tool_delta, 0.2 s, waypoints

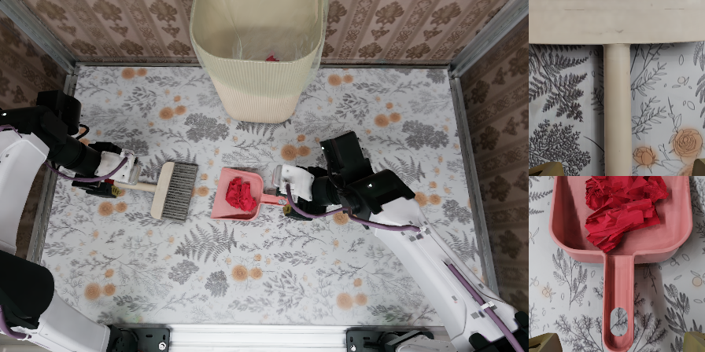R 56 630 121, -60 80 8, 15 1 99, 56. L -339 652 167, 24 97 -9, -14 -6 -99, 54. Camera 750, 0 97 25, 100 0 0

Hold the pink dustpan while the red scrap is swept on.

R502502500499501499501 L500500502499500500501
